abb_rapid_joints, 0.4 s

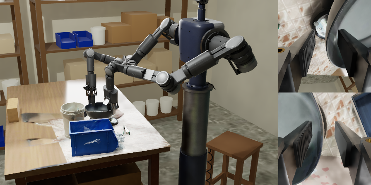R joints -53 74 91 -75 34 108 -16, 595 -302 97, 9 34 -94, 33 -90 -30, 30. L joints -143 -113 152 -45 -57 73 -87, 510 -124 108, -12 -43 -89, 55 -78 30, 30. Camera 973 1687 908, -31 -89 -34, -94 33 0
T_ROB_R: MoveAbsJ [-53.3,74.2,90.9,-74.6,34.2,107.6,-16.3], vmax, fine, tool0;
T_ROB_R: g_MoveTo 30.3;
T_ROB_L: MoveAbsJ [-143.0,-112.8,152.2,-45.0,-57.0,73.4,-87.1], vmax, fine, tool0;
T_ROB_L: g_MoveTo 29.9;

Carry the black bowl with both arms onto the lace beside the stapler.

T_ROB_R: MoveAbsJ [-53.4,74.2,90.9,-74.6,34.2,107.4,-16.2], vmax, fine, tool0;
T_ROB_R: g_MoveTo 5.7;
T_ROB_L: MoveAbsJ [-143.2,-112.8,152.7,-44.6,-57.6,73.0,-87.0], vmax, fine, tool0;
T_ROB_L: g_MoveTo 5.4;
